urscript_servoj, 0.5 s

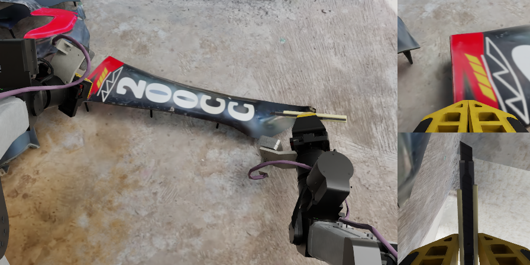R joints -7 83 14 58 0 -112, 364 -273 129, 97 -11 -19, 22 35 91, 15. L joints 3 109 67 -8 30 26, 473 169 82, 58 -47 -66, -59 -81 5, 0. Camera 4 11 856, 42 -9 -91, -4 -100 8
servoj([-0.1208, 1.4567, 0.2424, 1.0194, -0.0085, -1.9563]) # right
rq_move(214) # right
servoj([0.0477, 1.9109, 1.1742, -0.1360, 0.5200, 0.4609]) # left
rq_move(255) # left

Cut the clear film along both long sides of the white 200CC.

servoj([0.0123, 1.5106, 0.4436, 0.7809, 0.0347, -1.8949]) # right
rq_move(255) # right
servoj([0.0452, 1.9335, 1.1602, -0.1969, 0.4757, 0.4613]) # left
